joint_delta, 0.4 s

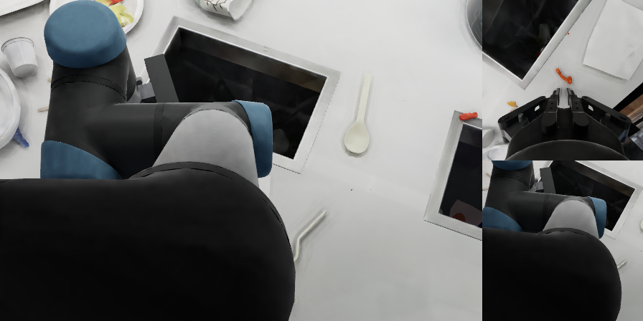R joints -154 -86 140 -143 -90 73, 264 277 24, 0 0 -100, -73 -68 0, 16. Camera 7 -15 802, 37 17 -91, 43 -91 0

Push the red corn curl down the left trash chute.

R473498502498500472500
